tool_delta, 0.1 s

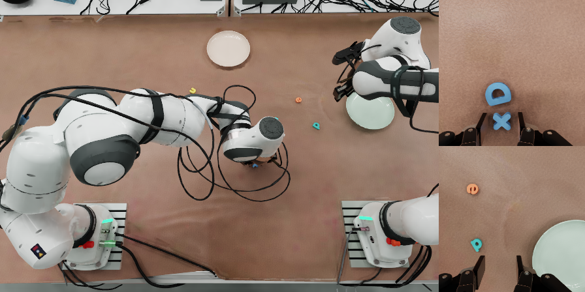R 450 872 484, -1 100 0, 91 1 42, 44. L 132 1012 262, 0 100 -1, 100 0 8, 42. Camera 1027, -1 95 32, 100 1 0

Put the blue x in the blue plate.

R500500500500500500499 L500500500500500500497
